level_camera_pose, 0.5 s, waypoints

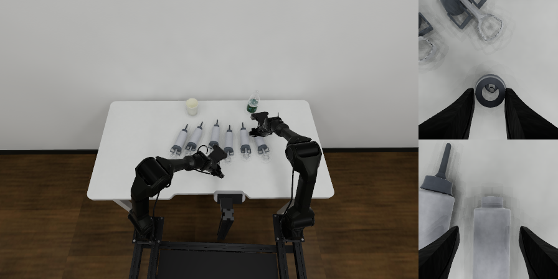R 266 1029 624, -7 95 31, 98 0 22, 60. L 37 1026 431, 30 92 25, 67 -2 -74, 32. Camera 1079, 0 87 50, 100 0 0
R566757406493595531598500522060 L509757358530592525567498426032

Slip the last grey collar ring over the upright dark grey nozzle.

R567764406493595531598500521061 L509765358530593523566497425021
